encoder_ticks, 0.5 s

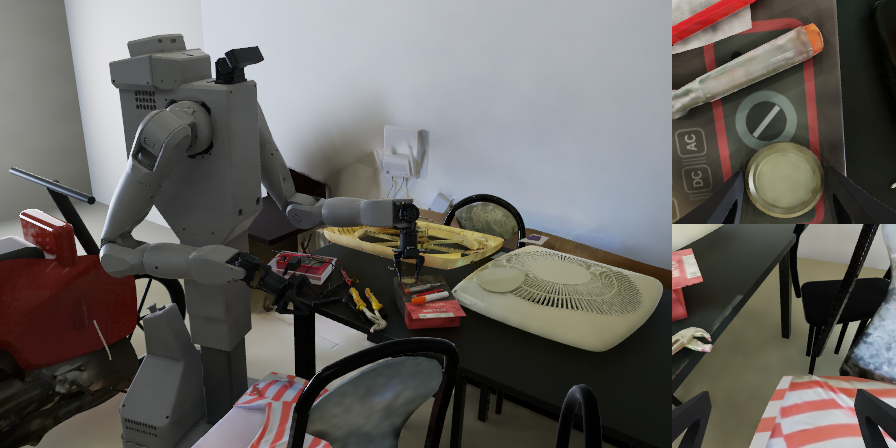R joints 31 -3 -2 126 -5 -27 -1, 438 -248 138, 92 -1 -39, -2 -100 -2, 89. L joints 23 12 -16 -82 -59 35 91, 632 125 83, 9 -28 -96, -95 -33 1, 50. Camera 978 -1608 907, -31 89 -34, 95 33 0
2405,2009,2025,3477,1989,1743,2041,89,2305,2189,1866,1119,1373,2450,3084,50

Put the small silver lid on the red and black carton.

2402,2009,2026,3476,1990,1740,2040,90,2311,2193,1864,1109,1369,2457,3100,60
